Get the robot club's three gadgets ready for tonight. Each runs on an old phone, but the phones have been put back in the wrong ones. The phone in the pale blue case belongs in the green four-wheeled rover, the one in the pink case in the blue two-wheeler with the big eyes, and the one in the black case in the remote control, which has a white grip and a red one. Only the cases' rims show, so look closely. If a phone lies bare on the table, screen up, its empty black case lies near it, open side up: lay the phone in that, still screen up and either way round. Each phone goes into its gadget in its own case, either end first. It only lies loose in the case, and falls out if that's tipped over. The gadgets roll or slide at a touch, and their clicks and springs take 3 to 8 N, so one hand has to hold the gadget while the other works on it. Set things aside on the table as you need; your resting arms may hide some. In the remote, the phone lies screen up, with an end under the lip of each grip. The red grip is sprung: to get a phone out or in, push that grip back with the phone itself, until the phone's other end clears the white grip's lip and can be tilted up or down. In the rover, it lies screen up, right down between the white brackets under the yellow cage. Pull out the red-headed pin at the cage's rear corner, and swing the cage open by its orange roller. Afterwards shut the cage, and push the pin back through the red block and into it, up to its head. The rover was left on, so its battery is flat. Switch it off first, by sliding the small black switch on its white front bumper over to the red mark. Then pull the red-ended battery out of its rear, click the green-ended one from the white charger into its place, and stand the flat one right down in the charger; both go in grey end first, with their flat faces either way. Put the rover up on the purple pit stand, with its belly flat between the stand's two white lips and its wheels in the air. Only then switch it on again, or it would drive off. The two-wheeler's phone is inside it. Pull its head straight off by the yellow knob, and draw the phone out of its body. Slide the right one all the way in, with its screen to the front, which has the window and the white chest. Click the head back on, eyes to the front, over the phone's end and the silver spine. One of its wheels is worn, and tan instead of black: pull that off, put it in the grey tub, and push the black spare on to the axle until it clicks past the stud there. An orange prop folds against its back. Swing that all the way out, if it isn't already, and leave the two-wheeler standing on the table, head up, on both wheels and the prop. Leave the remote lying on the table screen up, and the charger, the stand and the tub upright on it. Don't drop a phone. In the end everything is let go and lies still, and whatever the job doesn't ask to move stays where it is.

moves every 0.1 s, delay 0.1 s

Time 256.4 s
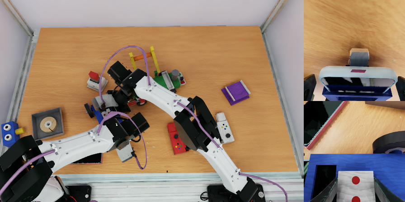C568 R455708322437569465451500587036 L466712305480592535413500451079

L500499500501500500480
L501499500501500500486
L501499500501500500486
L501499500501500500486
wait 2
L503499496
L506499491
L509498485
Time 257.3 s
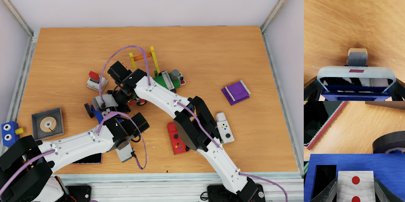C568 R455708322437569465451500587036 L467712305480591535413500451076

L513498480
L515498474
R498501504 L518499467
R497501507 L522500461497502499490
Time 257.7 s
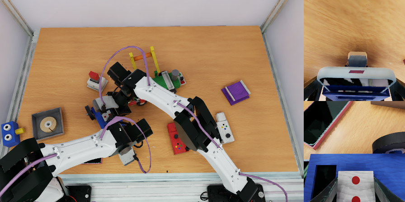C568 R456708319439569461449503586036 L468711301478589539414501449076

R496501511502503502490 L524501457495502498490
R495502514503504502490 L527502454493502497490
R494502515504504502490 L528503455492501496490
R494503519506504503490 L531505450490501495490
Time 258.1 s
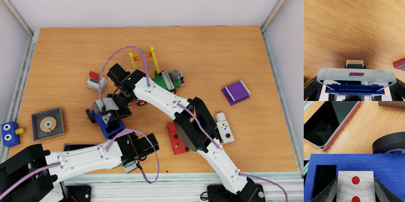C568 R457707315441569457447508585036 L471710295474586544414501449076

R493503523507505504490 L534507446488502494490
R491504528508506504490 L532509450487503493490
R490504533510507505490 L532505449485504493490
R489505537511507506490 L534500447483504492490
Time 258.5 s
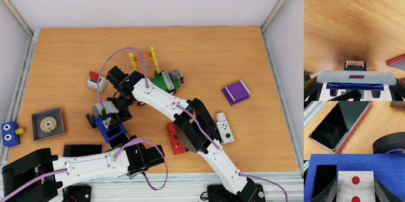C568 R458706311444568453446513583036 L472708292471582549415501448076

R488505538512507506490 L535493445482504491490
R487506541514507508490 L535487445481504491490
R484507546516507509490 L533491450481504490490
R482508550519507510490 L531496455482504490490
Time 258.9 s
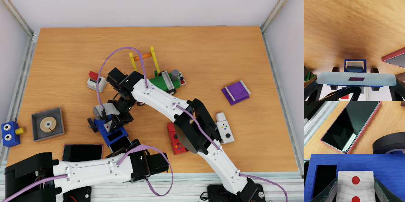C568 R460705307447566447446523581036 L475704287470583548415500447076

R480510555521508511490 L530500460483504490490
R479510557522508511490 L529501461484505490490
R479510557522508512490 L529501462484505490490
R479510557522508512490 L529501462483505490490
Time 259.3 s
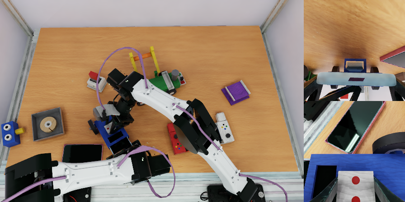C568 R460705306448566446446523581036 L475704286470583547415500447076

R479510557522508512490 L529501462483505490490
R479510557522508512490 L529502463483505490490
R479510558522508512490 L529502463484505490490
R479510557522508512490 L529502463484505490490
R479510557522508512490 L529502463484505490490
R479510557522508512490 L529502463484505490490
R479510558522508512490 L529502464484505490490
R479510557522508512490 L528502464483505490490
R479510557522508512490 L528502464483505490490
R479510558522508512490 L528502464484505490490
R479510557522508512490 L528502464484505490490
R479510557522508512490 L528502464483505490490
R479510557522508512490 L528502464483505490490
R479510557522508512490 L528502464483505490490
R479510558522508512490 L528502465483505490490
R479510557522508512490 L528502465483504490490
R479510557522507512490 L528502465483505490490
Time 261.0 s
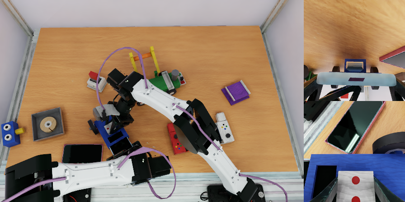C568 R459705308446567449447521582036 L476703285471583547415500448076

R480510557522507512490 L528502465484505490490
R485508546517506509490 L523503471485504491490
R487507537515504507490 L518503478487501492490
R488506532514504506490 L515503482489500493490
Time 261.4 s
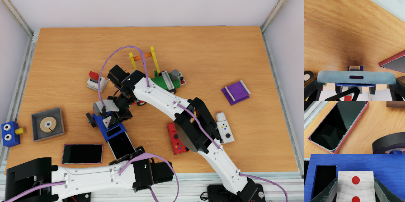C568 R457706313442567454448514585036 L478703281474586544413499450076

R488505531513503506490 L514502483489500494490
R488506531513503506490 L514503484489500494490
R488506531513503506490 L514503484490500494490
R488506531514503506490 L513503484490500494490
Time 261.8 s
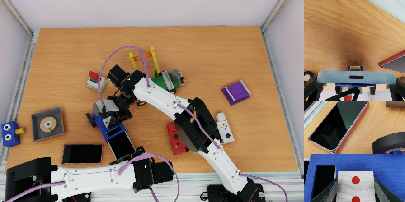C568 R458706313442567453448514584036 L479703281474586544413499450076

R488506531514504506490 L513504484490500494490
R488506531513504506490 L513504484490500494490
R488506531514503506490 L513504484490500494490
R488506531514503506490 L513504484490500494490
R488506531514503506490 L513504484490500494490
R488506531514503506490 L513504485490500494490
R488506531513504506490 L513504485490500494490
R488506531513504506490 L512504485490501494490
R488506531514503506490 L513504485490500494490
R489506528514503506507 L512508486490500494507
R491506524514503506500 L511512488490499494500
R492506521514502506500 L510516489490499494500
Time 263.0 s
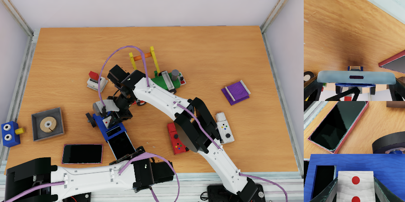C568 R458706313442567454448514585036 L479703281474587543413499450076

R493506518514502506500 L509520491490499494500
R494506515513501506500 L508523493490498494500
R495506512513501505500 L506526494490498494500
R496505512512501504500 L506523494491498495500
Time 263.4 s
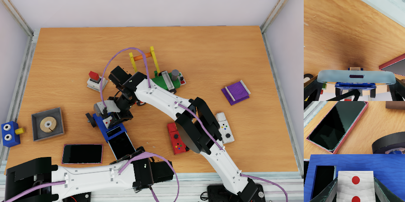C568 R458707313440566455448510585036 L479705280476588541413499450076

R497505510511501503500 L506523495492498495500
R498504507509501502500 L505522497493497496500
R498504505509501501500 L504523498494497496500
R499503503508500501500 L504521498494497496500
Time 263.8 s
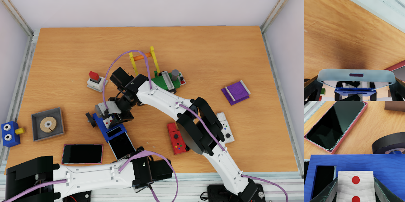C568 R458707313438566458448505585036 L479708281477589539414500450076

R500503500507500500500 L504518497494497496500
R501502498506500499500 L504516497495497497500
R501502499506500499500 L504515497495497497500
R501502500505500499500 L503514498496497497500
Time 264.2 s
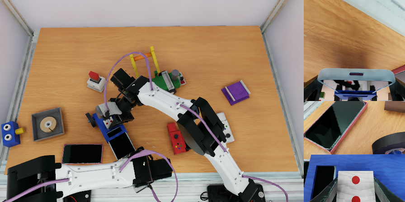C568 R458708313437566459448503585036 L479709280477590538414499450076

R500502500505500498500 L502513498496497497500
R500501500505501498500 L502511498496498497500
R501501500504501498500 L502509497496498498500
R501500500503502498500 L502506497497499499500
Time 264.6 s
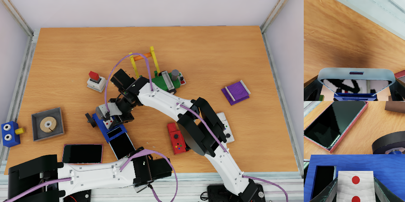C568 R458708313437566460447501585036 L480711280478591536414500449076

R501500500502502497500 L502504497
R500500500502501498500 L501502497
hold
hold
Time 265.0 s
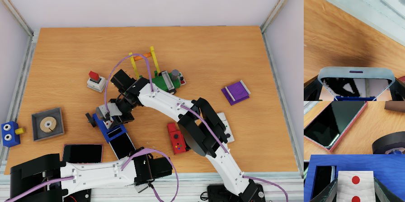C568 R458708312437567461447500585036 L481712280479592534415500448076

L497499501
L497498501
L497498501
L497498502
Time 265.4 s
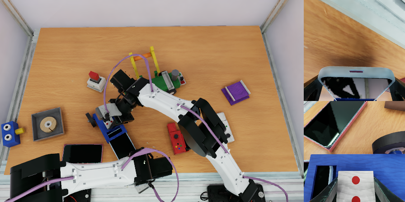C568 R458708313438568462448500585036 L481712279480592533415500447076

L497498502
L497498502
L497498502
R498500503500500500490 L497498501501500501490
R497500507 L498499500
R495500510 L498499500
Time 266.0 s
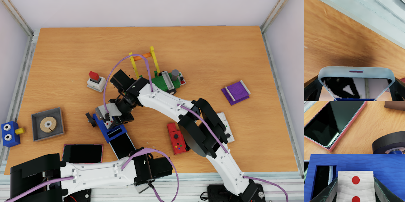C568 R458708313438568462448500585036 L481712279480592533415500447076

R493499513 L499499499
R492500514 L499499498
R492500513498499502490 L500499497
R491500516498500503490 L500500496
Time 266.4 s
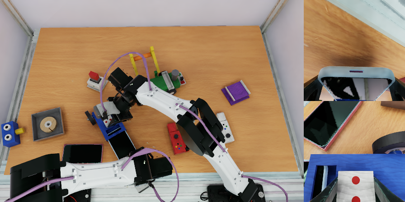C568 R457707315440571462448502585036 L481712280480591535415501447076

R491501518499500503490 L501500495
R489501521500501504490 L502500493
R489501523501501505490 L502501492497502500490
R489502522502501505490 L503501491497502500490
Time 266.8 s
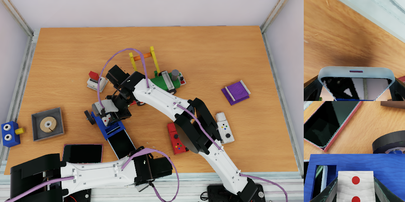C568 R456707316442570459447506585036 L480712281479590537416502446076

R489502524503501506490 L504501490496502500490
R488502525503501506490 L504501488496503500490
R488502526503502506490 L505502487495503500490
R490503525503502507490 L506502485495503499490
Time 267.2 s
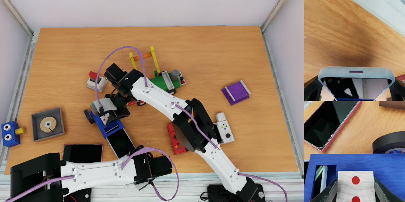C568 R455707317443571458446506584036 L480711282478590538416502445076

R491503523503502507490 L507502483494504499490
R492503523504503507490 L508503481493504499490
R492503523504503507490 L509503481493504499490
R492503522504503507490 L509503480493504499490
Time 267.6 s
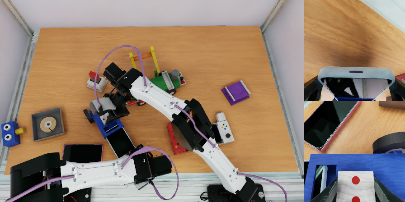C568 R454707317443571458446506584036 L480711282477590538417502445075

R492503522504503507490 L510503480493504499490
R492503522504503507490 L510503480493504499490
R492503522503503507490 L510503480493504499490
R492503523503503507490 L510503480493504498490
R492503523503503507490 L510503480493504498490
R492503522503503507490 L510503480493504498490
R492503522503503507490 L510503480493504498490
R492503522503503507490 L510503480493504498490
R492503523503503507490 L510503480493504498490
R492503522503503507490 L510503480493504498490
R492503523503503507490 L510503480493504498490
R492503522503503507490 L510503480493504498490
R492503522503503507490 L510503480493504498490
R492503522503503507490 L510503480493504498490
R500500500500500500490 L500500500500500500490
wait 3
R500502501501500502490
R500504501503500504490 L500501498498501500490
R501505501504500506490 L500501498497501500490
R501506500504500506490 L498501500497501500490
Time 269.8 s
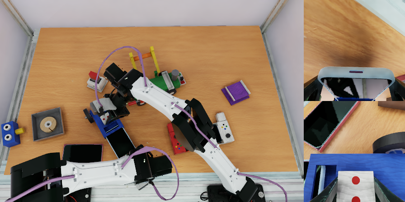C568 R454708317441571461446502584036 L480712281479591536416502445075

R501506499503500506490 L497500502
R501507499503499506490 L496499503498500501490
R499506502505498506490 L498499500498500500490
R497505504506498506490 L501499498
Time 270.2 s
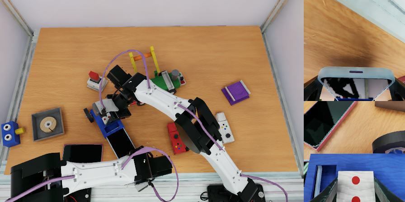C568 R455708317438569464449498586036 L480712281478591535415500447075

R496505507506497506490 L503500496498499498490
R495505509507497506490 L505500494498499498490
R494505509507497506490 L506500493498498497490
R494505509507496506490 L508500491498498497490
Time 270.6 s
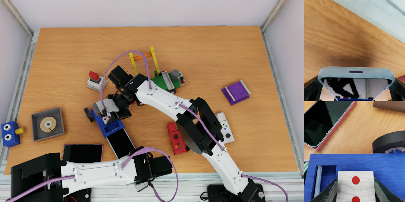C568 R455708317437569465450498586036 L480712281478591535415500448075

R495504505504496504490 L509500488497499497490
R495503502502495503490 L510500486497499498490
R496503499499494501490 L511500486498498498490
R496502495496494500490 L511499486498498498490
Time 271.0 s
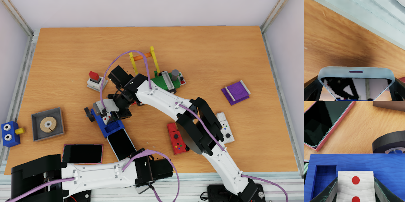C568 R456708317438570465450499587036 L482712278479592534415501447075

R496501495497494501490 L509499486
R496501494498494503490 L507497490
R496501493497495503490 L505497493
R496501493497495503490 L503497493501497501490
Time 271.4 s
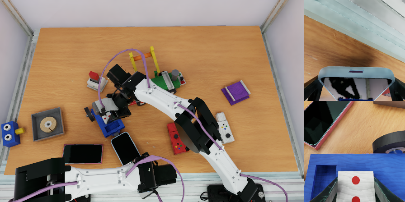C568 R455708318439571464449500586036 L485713275482593533414502449075

R496501494497495503490 L502497493502497502490
R496501493497495504490 L502496493503497502490
R496502494497496503490 L500496495502497502490
R497502494497497503490 L497496499502497502490
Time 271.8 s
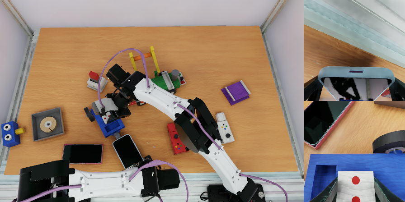C568 R455708318440571464448500585036 L487713272482593533414502449075

R497502494497497503490 L496496501502497502490
R498501495498497503490 L495496502502497502490
R498501497 L495496502502497502490
R498501497 L495496502502497502490
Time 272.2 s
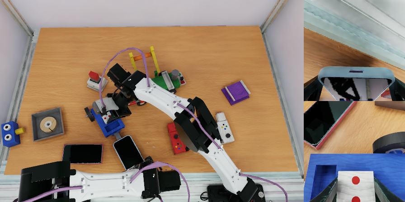C568 R455708318439569462447500585036 L487713272482593533414502449075

R499501497 L494496502502497503490
R499501497 L494497503502498503490
R499501497 L494497503502499503490
R499501498 L495497504503500503490
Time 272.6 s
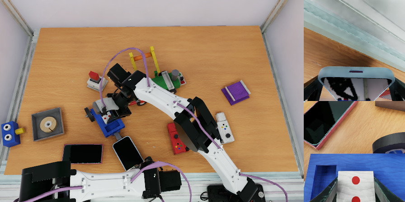C568 R455708318439569461446500584036 L487712271480593531416500446075

R499501498 L497497504503501502490
R499501498 L499498504
R499501498 L500498504
R499501498 L501498504
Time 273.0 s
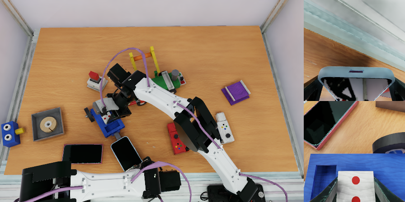C568 R455708318439569461446500584036 L486712271479592532416500446075

R500502499 L501499504
R499501499 L501499503
R499501499
hold
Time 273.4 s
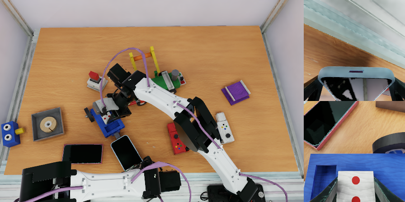C568 R455708318439568461446500584036 L486712272479592534416500446075

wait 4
L501488500
L500476500
L500465500
L497458500
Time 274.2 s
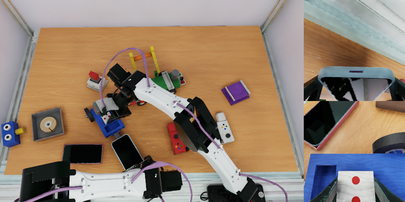C568 R455708318439568461446500584036 L488707272479592534416501446075

L494466499
L491477499
L490489499
L492494499
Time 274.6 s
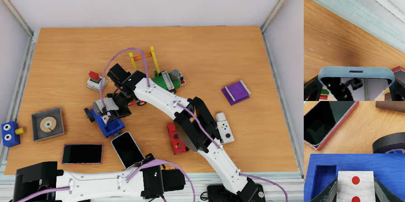C568 R455708318439568461446500584036 L487701272479592534416501446076

L494494499
L496495500
L496495500
L497496500
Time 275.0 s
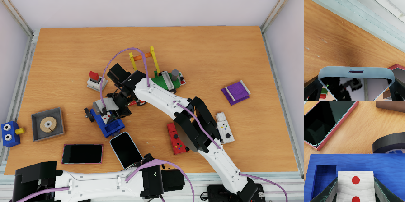C568 R455708318439568461446500584036 L487700272479592534416501446076

L498498500
L498501500
L499502500
L499502500
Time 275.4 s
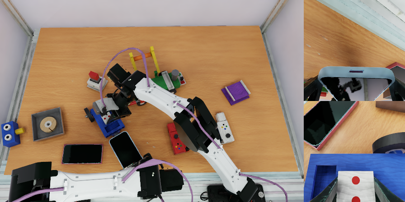C568 R455708318439568461446500584036 L486699272479592534415501447076

L499502500
L499502500
L499502499
L499502499
L499502499
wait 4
R500497500 L487497505500495500490
R500493501500501499490 L473494509501491500490
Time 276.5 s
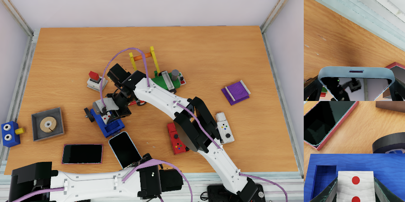C568 R455708318439568461446500584036 L485700272479592534415500447076

R500489502 L461490512501487500490
R500489502 L470489512501488498490
R501489506500504500490 L468487512502487499490
R503489510499506499490 L466489512502487500490
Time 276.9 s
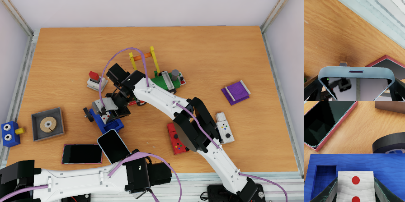C568 R454708318439568461446500584036 L476697275477592533421501439075

R504488515500508500490 L457490514502485501490
R504488518500509500490 L452487516503483501490
R505488521500510500490 L451486517503483501490
R506488523500511500490 L452487517503484502490
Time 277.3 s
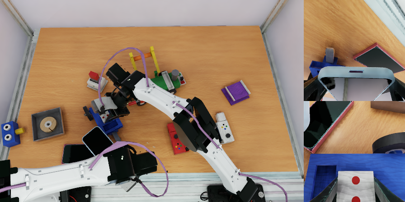C568 R453708319437568463449500586036 L463694279473592530431503428075

R507488522500510500490 L462490513502487502490
R508490518500508499490 L463492514502488503490
R509492516500507499490 L462493515502488502490
R510494515500506499490 L456493518502487502490
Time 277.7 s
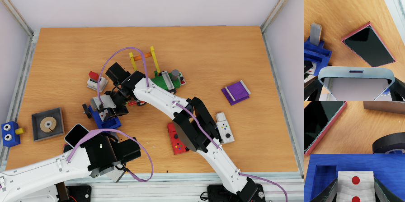C568 R452708321435568465453500588036 L450692284469591526445504417076

R510494515500506499490 L465493514502491502490
R511496514500505499490 L466494515501492502490
R511499513500505499490 L466496517500492502490
R511501513500505498490 L461498521500490501490
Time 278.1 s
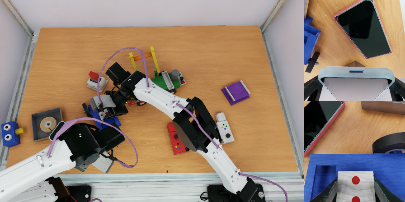C568 R452708321434567465453500588036 L441690287466591523454505411076

R511501512500505498490 L460498525500490499490
R512501511500504497490 L463500527501491498490
R513501511500504497490 L468501529502493497490
R513502511500504496490 L471504531502493496490
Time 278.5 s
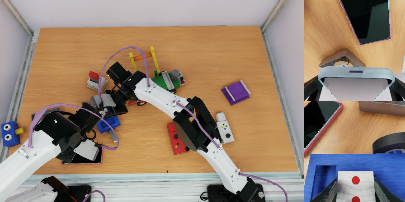C568 R451707322433566466454499589036 L425690293463592514471503404076

R513501510500504496490 L473505535502493495490
R513501510500504496490 L477506534502494495490
R512501509500504496490 L480508539501493495490
R512502509500504496490 L483507546503492494490
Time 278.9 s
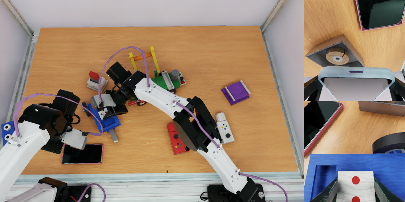C568 R451707322433566466454499589036 L415693298463593506482499402076

R512502509500504496490 L485505548505491494490
R512502509500504496490 L485505553506489495490
R512502508500504496490 L485506554506488495490
R512502508500504496490 L485508555506487496490
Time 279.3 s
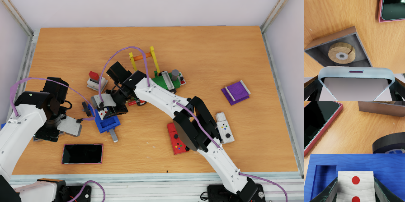C568 R451707322433565466454499589036 L409696309465593500494498400075

R512502508500504496490 L485510557506485497490
R512502508500504495490 L486511557506484498490
R512502508500504495490 L487511558506482498490
R512502508500504495490 L490508546506485498490
